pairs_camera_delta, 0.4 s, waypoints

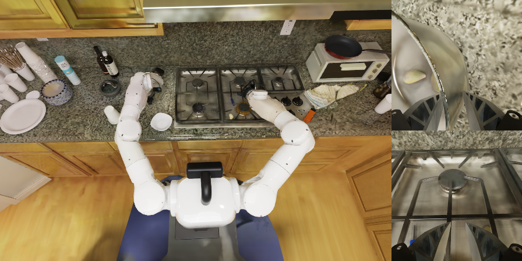R 325 -247 1308, 1 -35 94, 100 -1 -1, 21. L -295 -217 1319, -6 11 99, 18 98 -10, 21. Camera 1092, -2 -49 -87

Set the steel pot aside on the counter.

R: position x=-7 y=+5 z=+25 rotation rx=+0.0 ry=+0.2 rz=-0.7 grip=-1 | L: position x=+2 y=+2 z=+2 rotation rx=+0.0 ry=+0.1 rz=+0.0 grip=+22
